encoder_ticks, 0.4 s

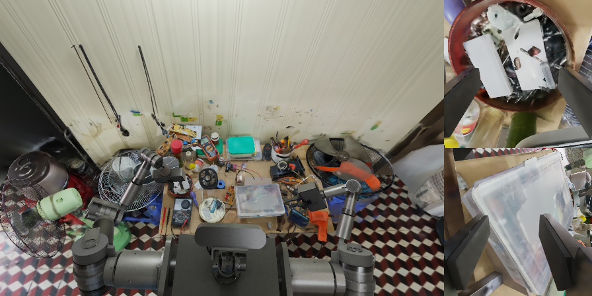R joints 118 -62 -78 -80 81 122 -149, 364 -330 179, -9 81 -59, 34 58 74, 34. L joints 38 68 121 85 -46 -111 -37, 483 275 104, 14 -11 -98, -8 99 -13, 56. Camera -84 26 1330, 55 0 -83, 4 -100 3
3395,1342,1155,1142,2970,3434,358,34,2478,2824,3420,3013,1523,789,1631,56

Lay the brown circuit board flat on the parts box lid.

3420,1372,1143,1138,3013,3442,394,35,2478,2824,3420,3013,1523,789,1631,56
